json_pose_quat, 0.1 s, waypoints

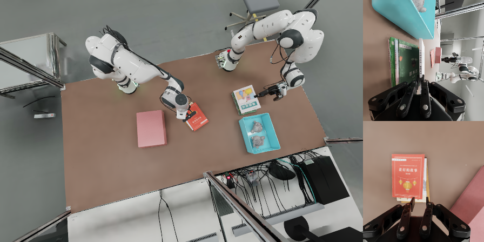R 424 -75 138, -3 7 -100, 40 -91 -8, 34. L 420 606 107, 4 -93 -36, 1 -36 93, 7. Camera 696 -162 1167, -20 5 -98, 24 97 0
{"right": {"position": [0.424, -0.075, 0.138], "rotation": [0.039, -0.978, -0.204, 0.009], "gripper": 0.034}, "left": {"position": [0.420, 0.606, 0.107], "rotation": [0.567, 0.824, 0.014, 0.013], "gripper": 0.007}}

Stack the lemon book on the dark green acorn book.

{"right": {"position": [0.423, -0.075, 0.136], "rotation": [0.041, -0.978, -0.202, 0.010]}, "left": {"position": [0.419, 0.605, 0.108], "rotation": [0.566, 0.824, 0.017, 0.010], "gripper": 0.000}}
